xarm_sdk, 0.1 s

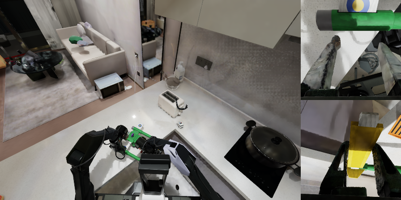R 298 -11 87, 31 -16 -94, 40 91 -2, 29. L 283 227 105, 1 0 -100, -41 -91 -1, 55. Camera -50 2 966, 70 3 -72, 4 -100 0
right.set_servo_cartesian([297.7, -10.7, 87.3, -178.6, 20.5, 156.6])
right.set_gripper_position(246)
left.set_servo_cartesian([282.5, 227.5, 104.6, -179.7, -0.2, -24.4])
left.set_gripper_position(466)

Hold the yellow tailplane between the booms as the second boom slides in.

right.set_servo_cartesian([297.9, -9.6, 89.6, -179.3, 20.4, 156.2])
right.set_gripper_position(141)
left.set_servo_cartesian([282.7, 227.3, 104.6, -179.7, -0.3, -24.4])
left.set_gripper_position(468)
